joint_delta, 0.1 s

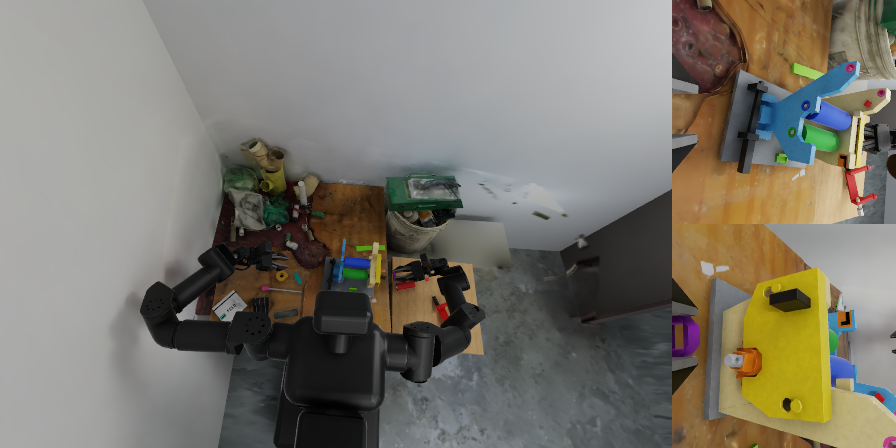R joints -31 -46 51 -51 -39 -30 86, 377 -259 93, -16 90 -40, 99 13 -9, 30. L joints -77 93 -101 -118 47 1 -44, 339 251 221, 15 -76 -63, -98 -20 0, 30. Camera -85 14 1424, 47 2 -88, 9 -100 2

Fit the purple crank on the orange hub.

R509509493500465533497484 L500500500500500500500501
